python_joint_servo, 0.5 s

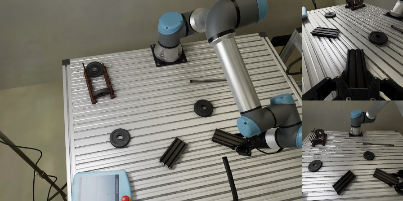R joints 101 -45 72 -86 -113 -34, 590 145 30, -39 -47 -79, -77 64 0, 61. Camera 997 -316 1126, -53 12 -84, 22 98 0
arm.servo_j([1.762, -0.782, 1.258, -1.500, -1.964, -0.587])
arm.gripper.move(0.061)

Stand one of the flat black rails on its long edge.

arm.servo_j([1.641, -1.076, 1.591, -1.922, -1.684, -0.660])
arm.gripper.move(0.050)
